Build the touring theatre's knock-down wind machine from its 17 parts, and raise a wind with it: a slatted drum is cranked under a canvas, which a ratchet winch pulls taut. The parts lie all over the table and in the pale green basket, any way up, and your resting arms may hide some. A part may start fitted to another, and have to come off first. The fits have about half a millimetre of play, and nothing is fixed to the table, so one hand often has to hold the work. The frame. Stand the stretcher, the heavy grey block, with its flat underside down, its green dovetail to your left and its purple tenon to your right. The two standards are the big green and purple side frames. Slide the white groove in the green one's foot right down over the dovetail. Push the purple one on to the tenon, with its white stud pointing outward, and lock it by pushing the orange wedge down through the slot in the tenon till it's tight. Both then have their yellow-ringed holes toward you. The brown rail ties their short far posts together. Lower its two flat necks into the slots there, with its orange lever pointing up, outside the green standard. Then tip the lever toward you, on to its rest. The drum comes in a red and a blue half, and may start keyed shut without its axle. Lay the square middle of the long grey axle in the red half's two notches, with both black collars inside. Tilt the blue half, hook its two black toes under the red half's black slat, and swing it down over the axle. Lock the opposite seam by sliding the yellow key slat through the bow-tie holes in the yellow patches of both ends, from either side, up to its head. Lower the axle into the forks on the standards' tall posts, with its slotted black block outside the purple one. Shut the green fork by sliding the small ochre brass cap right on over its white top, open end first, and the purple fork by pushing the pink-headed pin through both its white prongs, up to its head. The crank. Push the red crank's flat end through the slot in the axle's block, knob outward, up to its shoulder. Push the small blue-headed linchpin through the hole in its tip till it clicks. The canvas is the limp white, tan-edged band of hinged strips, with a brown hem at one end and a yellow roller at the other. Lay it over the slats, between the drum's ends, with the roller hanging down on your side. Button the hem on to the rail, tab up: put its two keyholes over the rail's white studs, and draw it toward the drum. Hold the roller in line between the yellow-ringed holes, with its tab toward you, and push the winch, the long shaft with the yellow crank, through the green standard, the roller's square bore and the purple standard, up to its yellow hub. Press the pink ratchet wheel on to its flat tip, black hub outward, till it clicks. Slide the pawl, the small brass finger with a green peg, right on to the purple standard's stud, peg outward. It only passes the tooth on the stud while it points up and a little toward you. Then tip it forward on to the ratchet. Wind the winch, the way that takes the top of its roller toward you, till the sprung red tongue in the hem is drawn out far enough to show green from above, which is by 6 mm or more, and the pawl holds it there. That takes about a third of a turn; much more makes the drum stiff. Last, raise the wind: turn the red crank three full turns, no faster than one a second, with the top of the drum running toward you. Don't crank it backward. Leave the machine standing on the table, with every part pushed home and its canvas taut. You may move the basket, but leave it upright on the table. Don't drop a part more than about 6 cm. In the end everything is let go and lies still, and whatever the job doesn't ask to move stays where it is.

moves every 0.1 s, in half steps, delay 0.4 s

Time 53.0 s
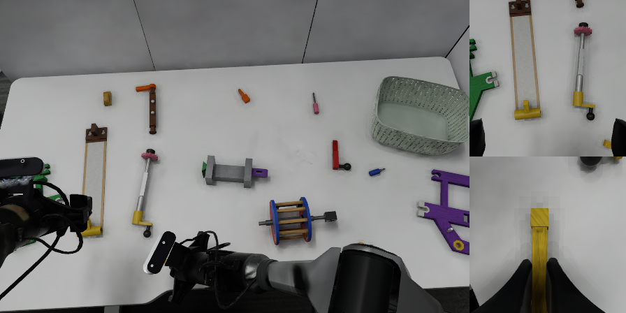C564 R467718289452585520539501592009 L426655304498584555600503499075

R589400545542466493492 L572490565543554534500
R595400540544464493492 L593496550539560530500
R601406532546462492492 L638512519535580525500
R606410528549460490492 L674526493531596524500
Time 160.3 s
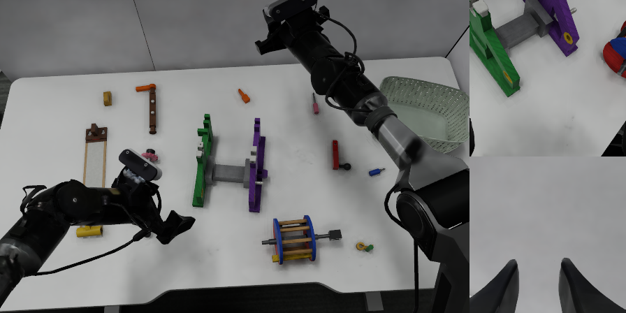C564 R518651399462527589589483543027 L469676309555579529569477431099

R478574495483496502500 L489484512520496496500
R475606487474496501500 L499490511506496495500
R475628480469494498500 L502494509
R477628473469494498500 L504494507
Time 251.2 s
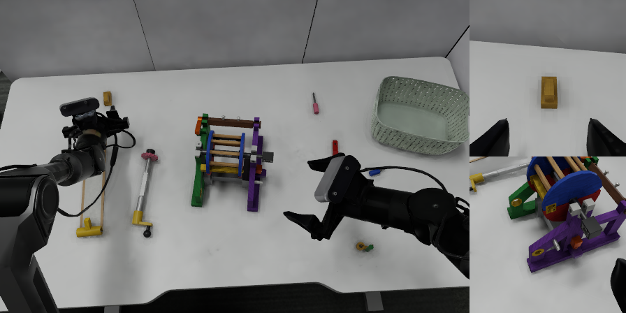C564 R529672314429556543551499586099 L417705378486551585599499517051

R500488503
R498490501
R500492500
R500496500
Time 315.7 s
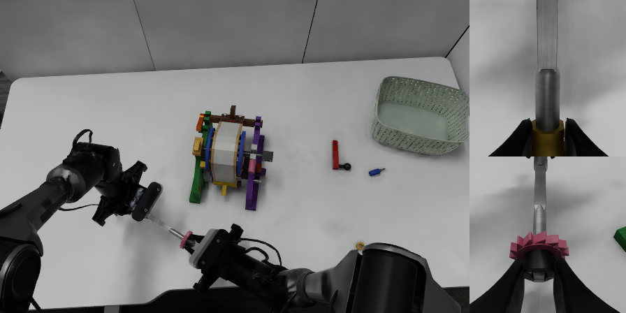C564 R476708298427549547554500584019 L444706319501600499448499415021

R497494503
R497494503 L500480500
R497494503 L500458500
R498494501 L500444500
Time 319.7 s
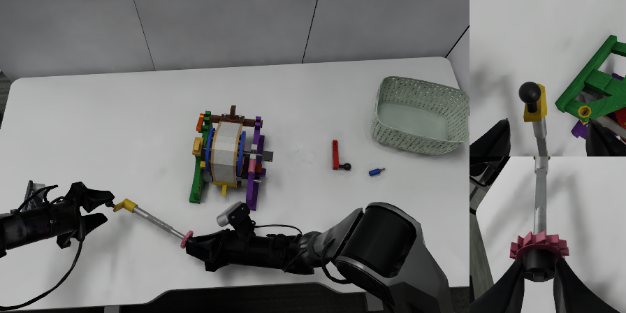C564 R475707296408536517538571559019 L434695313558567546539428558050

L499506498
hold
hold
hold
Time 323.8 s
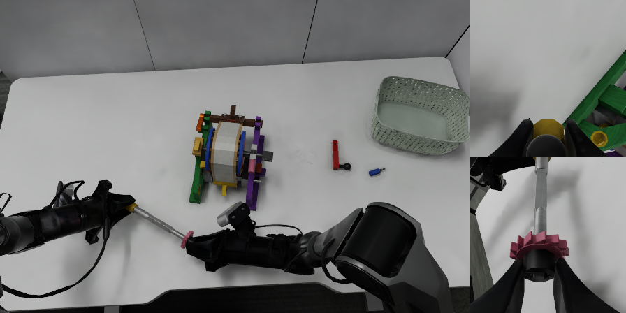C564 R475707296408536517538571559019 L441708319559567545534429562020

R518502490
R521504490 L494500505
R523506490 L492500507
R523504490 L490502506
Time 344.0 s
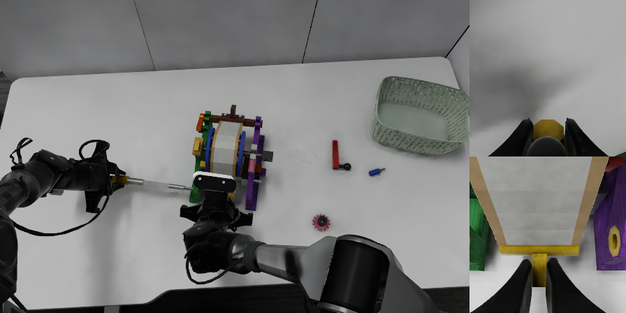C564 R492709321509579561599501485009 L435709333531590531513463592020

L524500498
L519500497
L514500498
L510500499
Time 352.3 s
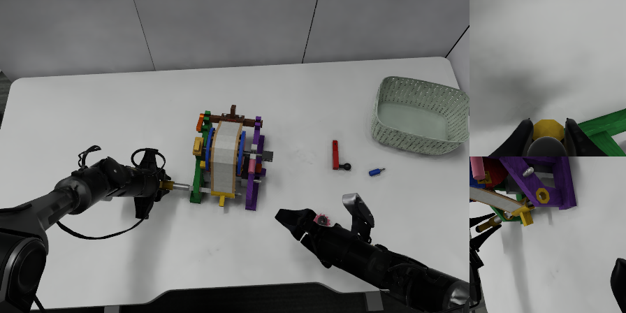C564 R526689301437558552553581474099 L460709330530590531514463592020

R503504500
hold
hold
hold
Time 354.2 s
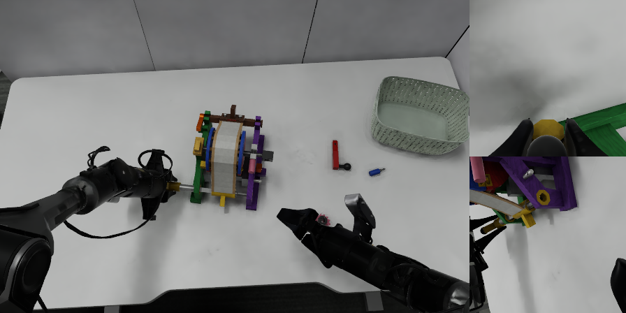C564 R526689302437557552552582474099 L464710329531590530512465593020

L511500498
L514500498
L520500499
L500500500
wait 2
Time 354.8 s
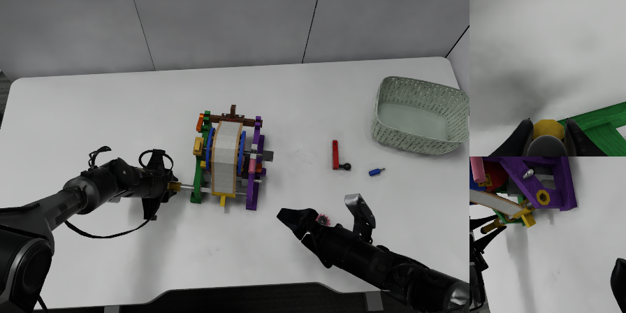C564 R526689302437557552552582474099 L464710329531590530512465593020

hold
L509500498
L514500498
L519500497
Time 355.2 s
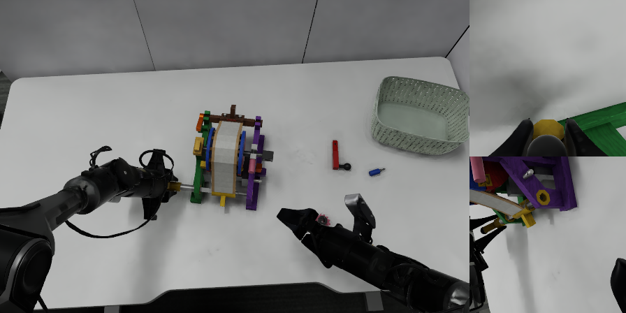C564 R526689302437557552552582474099 L464710329530590530512465593020

L524500498503498500490
L500500500500500500490
L500500500
hold
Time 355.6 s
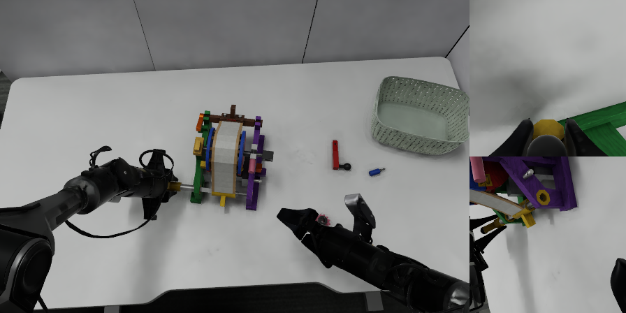C564 R526689302437557552552582474099 L464710329530590530512465593020

hold
hold
L507500499
L514500498501500502490
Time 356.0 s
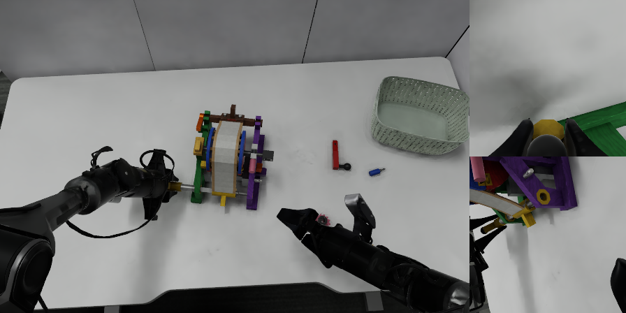C564 R526689302437557552552582474099 L464710329530590530512465593020

L519500497
L524498498
L524498498
L527498498
L521498497
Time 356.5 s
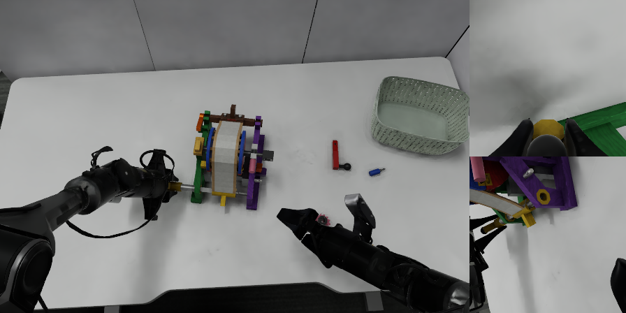C564 R526689302437557552552582474099 L464710329530590530512465593020

L517498498503500500490
L516500500
L516500500
L516498500
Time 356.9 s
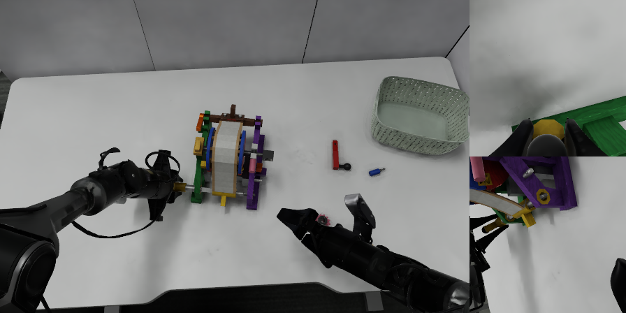C564 R526689302437557552552582474099 L467710328530591530511465593020

L520498499
L521498497
L524498498
L517500498
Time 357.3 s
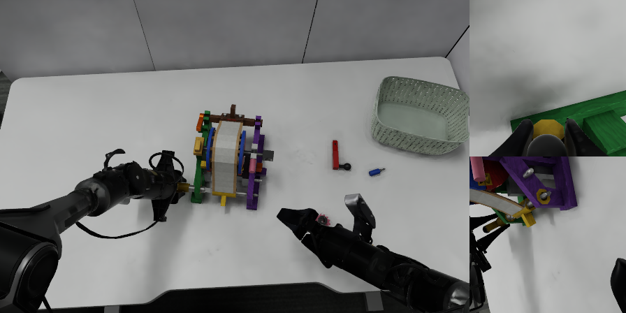C564 R526689302437557552552582474099 L469710328530590531511465593020

L511500501
L506500500
L506500500
L504498502
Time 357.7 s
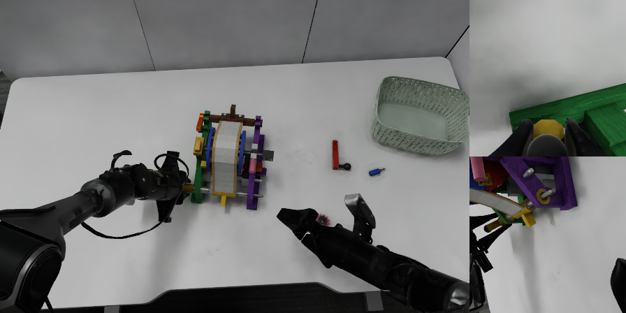C564 R526689302437557552552582474099 L472710328530590531511464593020

L504498502
hold
hold
hold
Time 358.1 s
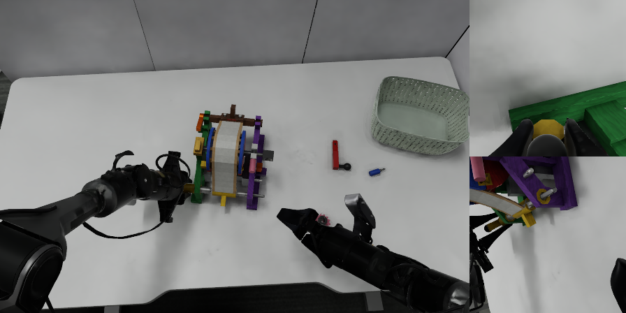C564 R526689302437557552552582474099 L472710328530590531511464593020

R500508497511484482461
R499516493524470464461
R501522492534458450476
R502520493538452446495
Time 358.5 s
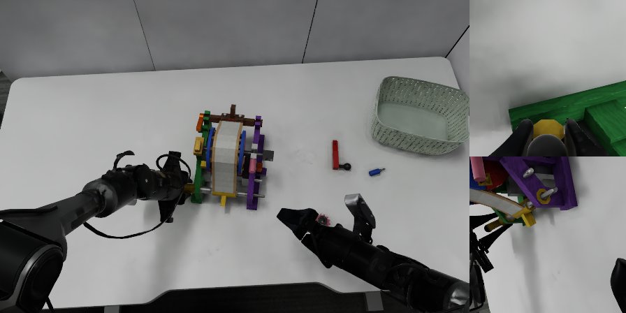C564 R526689302437557552552582474099 L472710328529590531511464593020

R500516494538450446500
R500516494538448446500
R503516495538448446500
R505516496537446447500
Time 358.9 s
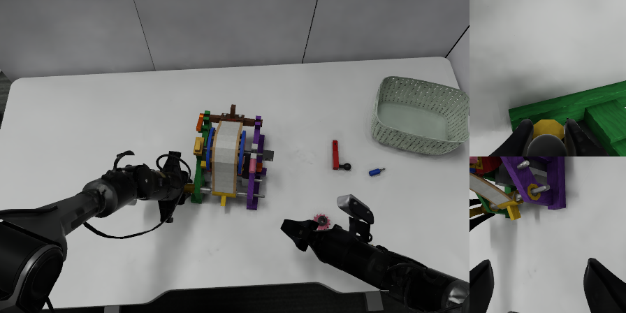C564 R527692300440562550568573492061 L472710328529590531511464593020

R505514496537446447500
R506512498535444449500
R507512499535444449500
R508510501535444449500
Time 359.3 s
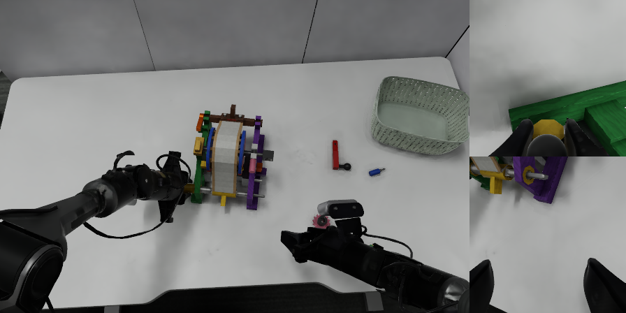C564 R529696299445570546584549526061 L472710328529590531511464593020

R511510501537438445500
R513508502539434441500
R512506505534438447500
R511504506527446455500
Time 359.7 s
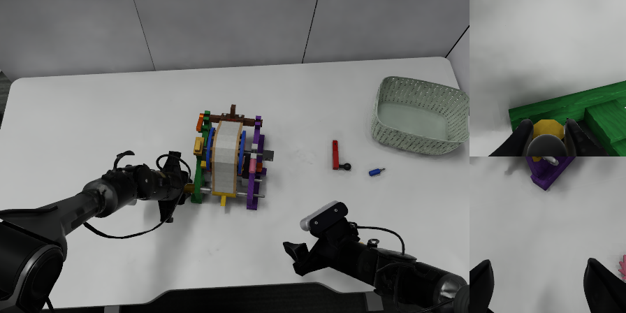C564 R530699298452576543580518558061 L472710328529590531511464593020

R512502505523448456500
R512502505523446454500
R514502504525444452500
R514502504525444452500
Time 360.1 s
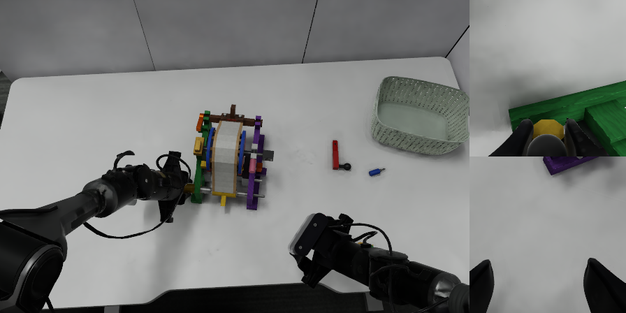C564 R533701297460581543554483582061 L472710328529590531511464593020

R514500507525442452500
R513498510524440451500
R515496511522438449500
R516496510522438449500
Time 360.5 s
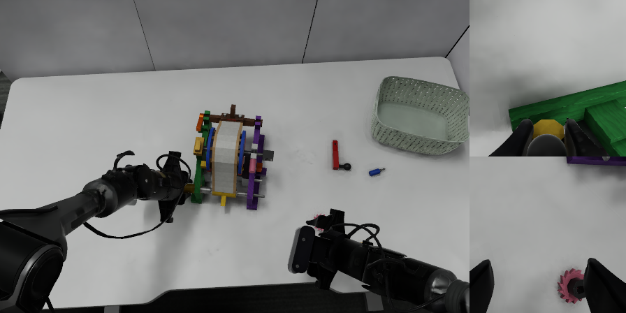C564 R536703298468585542520463591061 L472710328529590531511464593020

R516496510521438451500
R516494510521440451500
R516492513519438449500
R517490514519438449500
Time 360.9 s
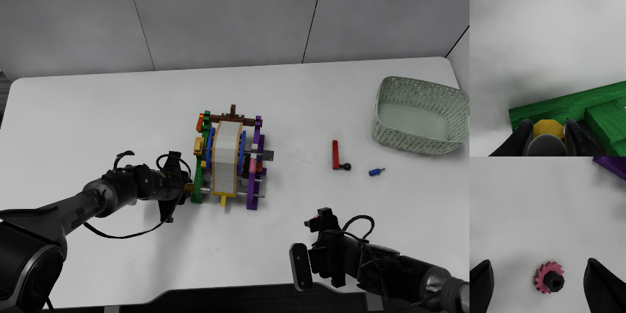C564 R539703298476588542478453585061 L472710328529590531511464593020

R517488514518438447500
R516486515517440449500
R517486517515440447500
R518484518515440447500
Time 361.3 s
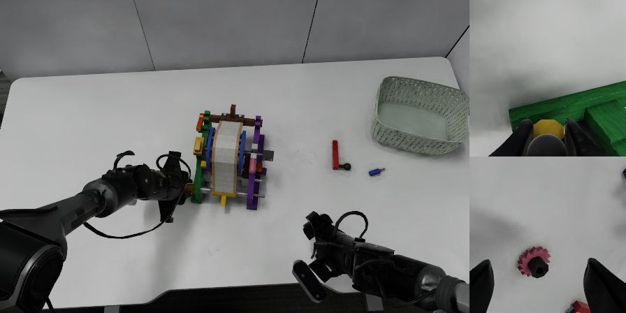C564 R542703299485589543438457566061 L472710328529590531511464593020

R518482518514440446500
R517480517511440446500
R512484514509460461500
R506488510506480479500
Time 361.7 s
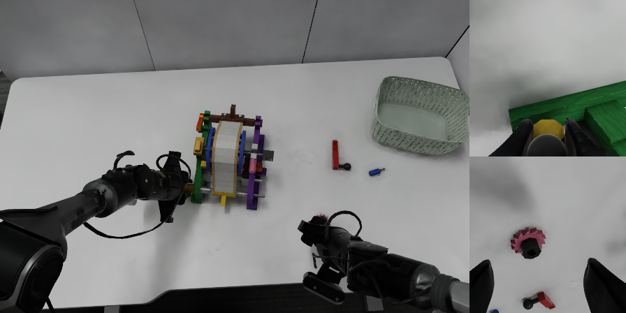C564 R544702301493589546410474536061 L472710328529590531511464593020

R504492507503494492500
R501492507505498496500
R500492506
R500492506
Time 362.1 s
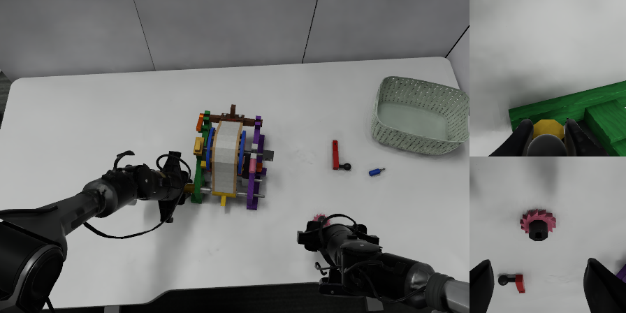C564 R547700303501587548400498506061 L472710328529590531511464593020

R500492506
R500494503
hold
hold
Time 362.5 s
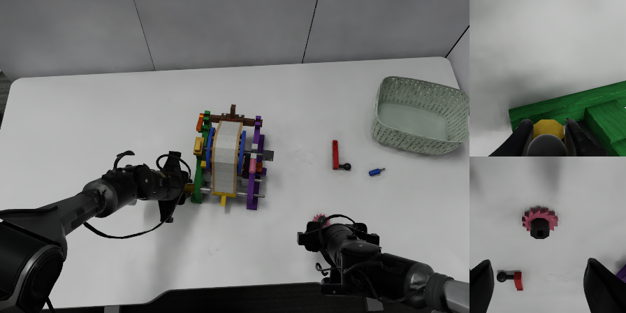C564 R547700303501587549400499505061 L472710328529590531511464593020

hold
hold
R502520514500500500471
R504540526500502500471
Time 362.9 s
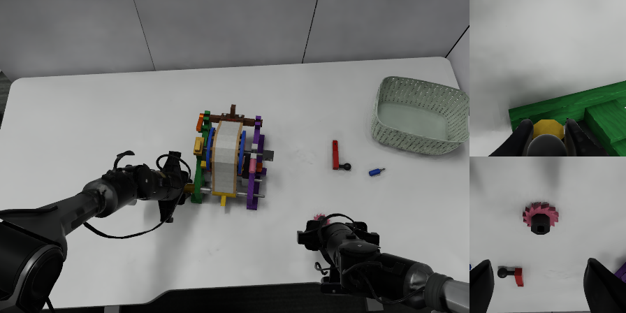C564 R547699304502587550400500505061 L472710328529590531511464593020

R505554533498502501485
R502558530
R504544517
R506538513
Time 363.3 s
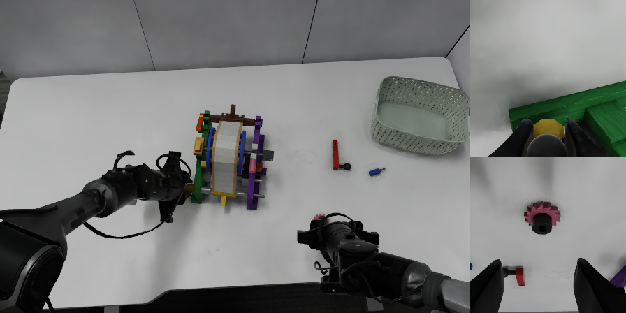C564 R547700305503586550400501506040 L472710328529590531511464593020

R508536512
R508536509
R508532506
R508528503
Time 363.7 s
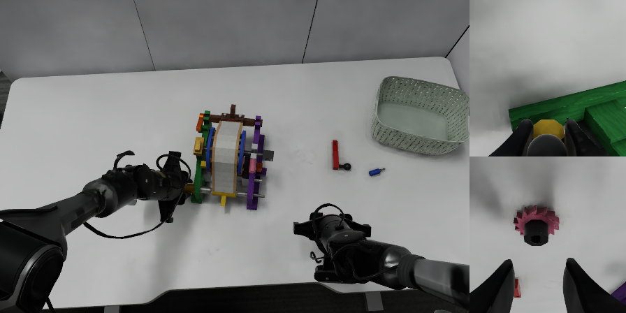C564 R547708310502586551400499506033 L472710328529590531511464593020

R507526502
R507524499
R507522499497502500500
R507522499
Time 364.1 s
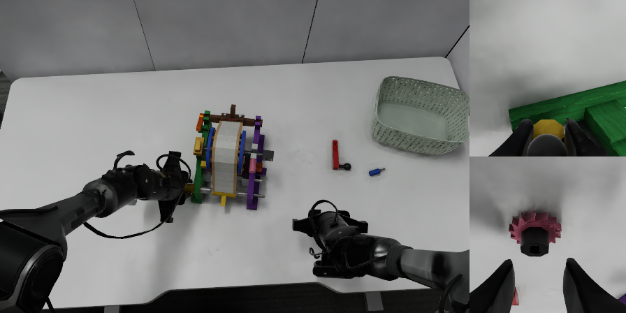C564 R547712313502586551400499506033 L472710328529590531511464593020

R507520499
R507514496
R508510493
R506508492
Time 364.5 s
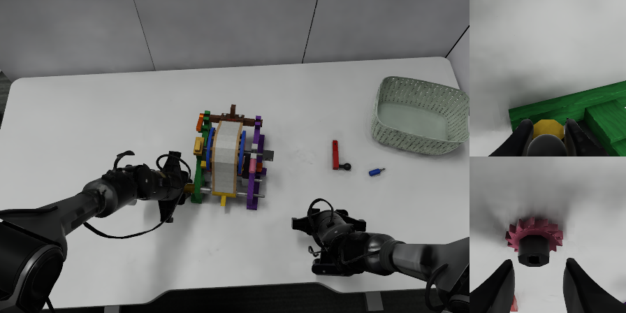C564 R547715315503586551400499506033 L472710328529590531511464593020

R506508492
R506508492
R506508492
R505506493497500500468
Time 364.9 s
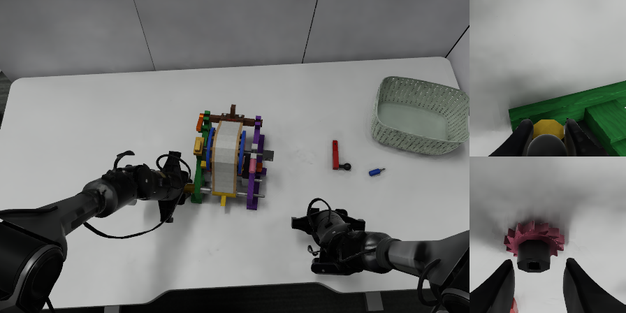C564 R547716315503586552400499506033 L472710328529590531511464593020

R503502497497500500468
R502500499500500500482
R502500499500500500482
R502500499500502500482
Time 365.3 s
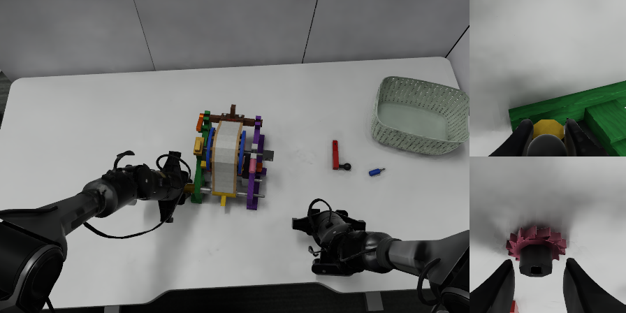C564 R548716315502586550400499506026 L472710328529590531511464593020

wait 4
R500474500500500503490
R497446503
R484452503495510522490
R470466508494520539490
R454480511491528557490
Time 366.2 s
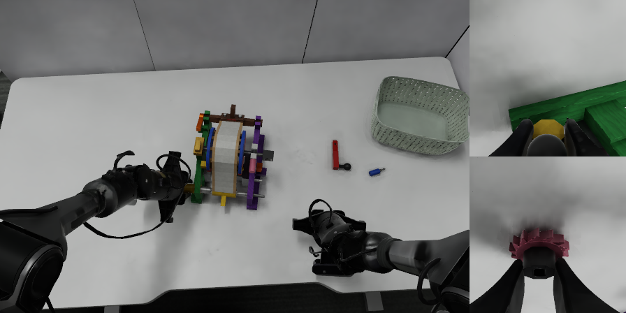C564 R548716314502587550400499506019 L472710328529590531511464593020

R442484513489530567490
R438478514484536577490
R437474512480540584490
R445470510480536575490
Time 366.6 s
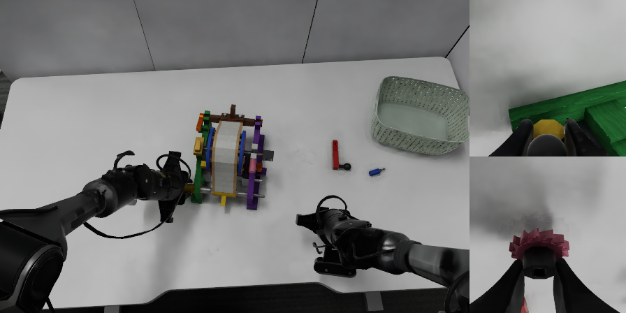C564 R547712313494589546403485517019 L472710328529590531511464593020

R451470508479532565490
R456478507474526559490
R457486508470526560490
R459498511463528561490
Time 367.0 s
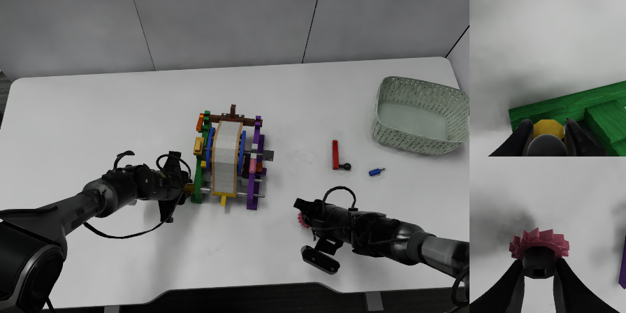C564 R538710315467585542423450541019 L472710328529590531511464593020

R461506515460528561490
R464504520460528561490
R468496527460530561490
R473488533461532562490
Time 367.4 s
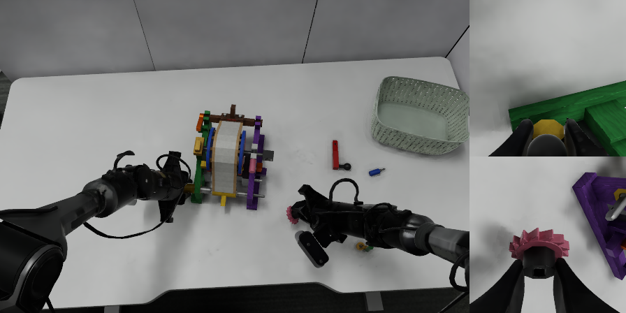C564 R533709315450579537447439559019 L472710328529590531511464593020

R479484537461532562490
R482480537466530558490
R484478537469528556490
R471478533481518540490
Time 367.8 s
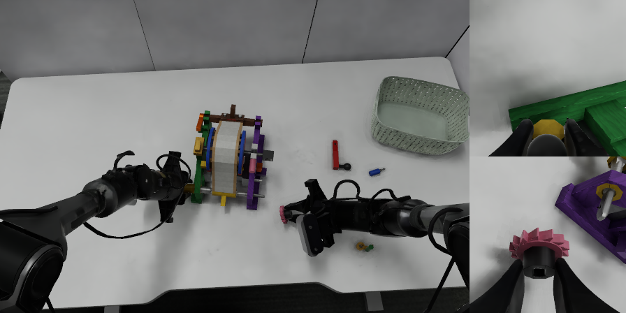C564 R528713316433569528478445581019 L472710328529590531511464593020

R458480528492510525490
R464482523500504513490
R476484515502502509490
R486486512502500506490
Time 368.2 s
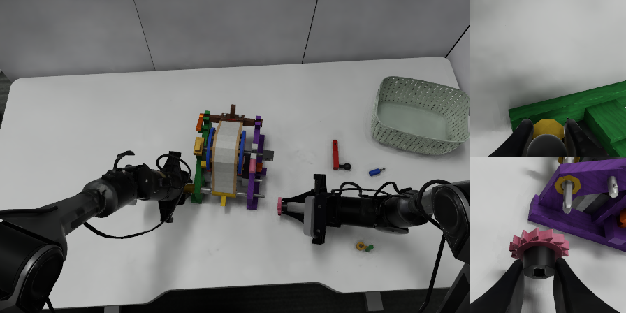C564 R526713319420553528507462592019 L472710328529590531511464593020

R489486512504500505490
R489486512504500505490
R491486511504500505490
R492488509
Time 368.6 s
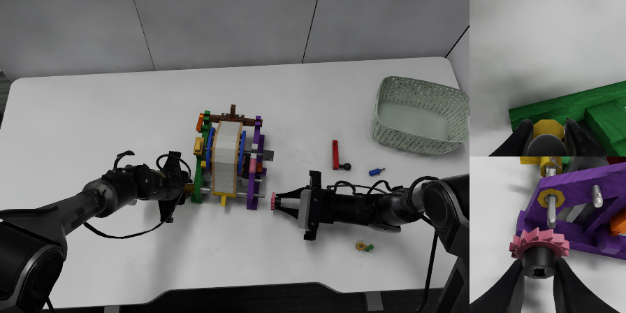C564 R523712321418550529513466593019 L472710328529590531511464593020

R494492505
R497494503
hold
hold
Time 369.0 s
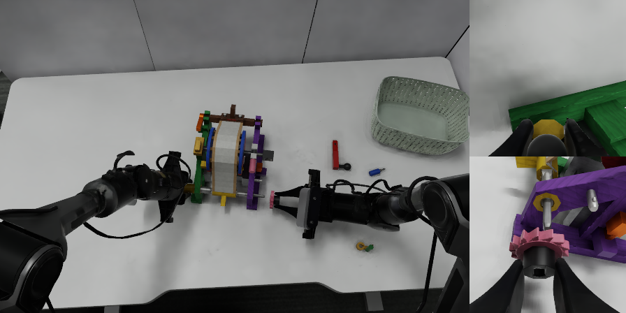C564 R522711322418548530513465593019 L472710328529590531511464593020

hold
R497498503
R494496502
R494496502
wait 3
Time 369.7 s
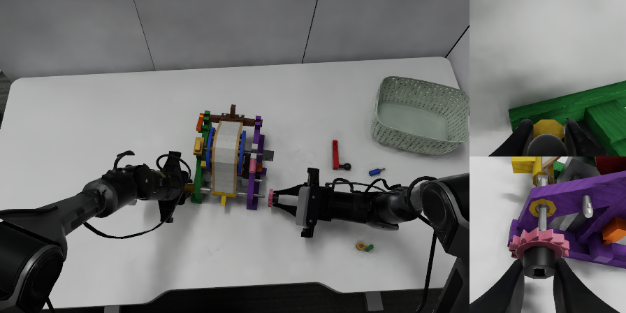C564 R521711323417548530513465593019 L472710328529590531511464593020

hold
R503500503
R503500503500500497490
hold
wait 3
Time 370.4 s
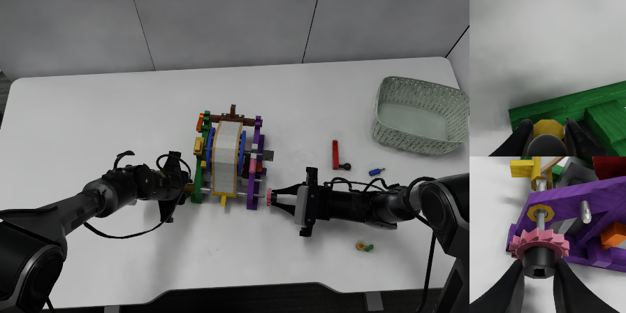C564 R520710323417547530514465593019 L472710328529590531511464593020

hold
hold
R496502498
R492504499499500498490
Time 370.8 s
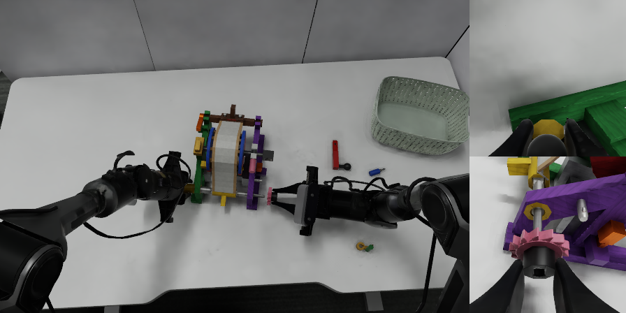C564 R521710324418548530514465593019 L472710328529590531511464593020

R489504499
R489502499
R491502502
R490502503
R484500503
R481500503
R484500500
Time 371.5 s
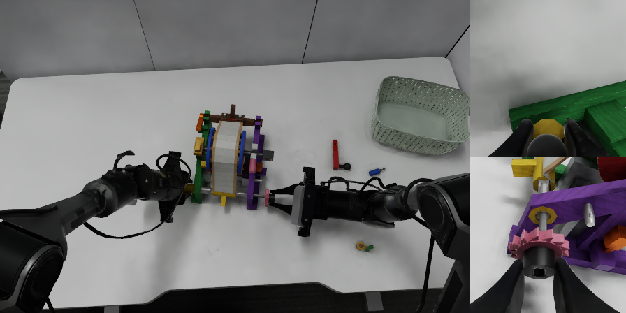C564 R519711323418549529512465593019 L472710328529590531511464593020

R482498500
R480498501
R482498500
R480498501
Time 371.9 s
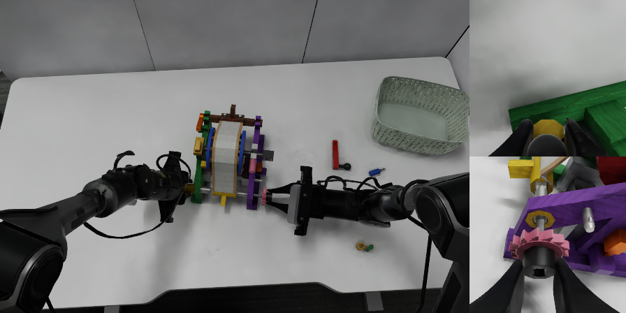C564 R518711324419550530513465593019 L472710328529590531511464593020

R480498501
R479498500
R479498500
R500500500500500500490
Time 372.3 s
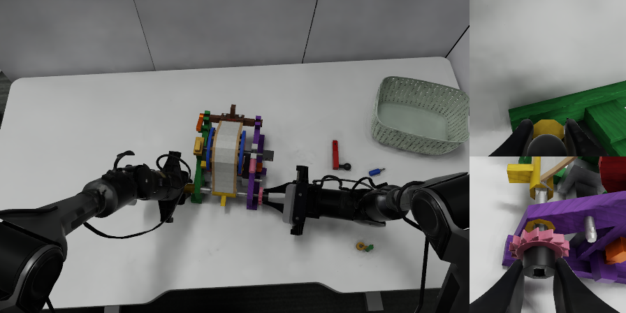C564 R516711324419550530512465593019 L472710328529590531511464593020

hold
hold
hold
R494500500 L504500499
